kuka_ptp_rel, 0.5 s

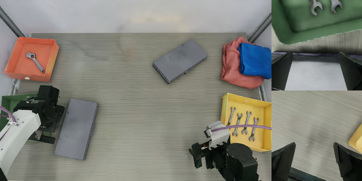R joints 13 40 33 -35 -7 -5, 214 -236 140, 69 28 -67, 38 -93 0, 76. L joints -3 98 63 -54 -24 -85, 293 328 52, 2 39 -92, 99 -12 -3, 93. Camera 135 -7 863, 37 1 -93, 1 -100 0

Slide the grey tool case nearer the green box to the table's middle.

R: GRIP(75.5)
L: PTP_REL {A1 -2.04, A2 0.86, A3 -1.45, A4 -0.65, A5 -0.13, A6 -5.18}
